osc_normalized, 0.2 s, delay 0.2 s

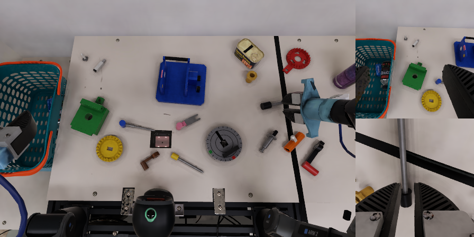R 341 -368 51, 40 17 -90, -88 -19 -43, 17. L 207 289 344, 79 1 -62, 2 -100 2, 93. Camera 109 -27 685, 29 1 -96, 1 -100 -1

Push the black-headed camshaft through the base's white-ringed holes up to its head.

[0.004, 0.003, 0.002, 0.001, -0.004, -0.002, 0.64, 0.000, 0.000, 0.000, 0.000, 0.000, 0.000, -1.00]
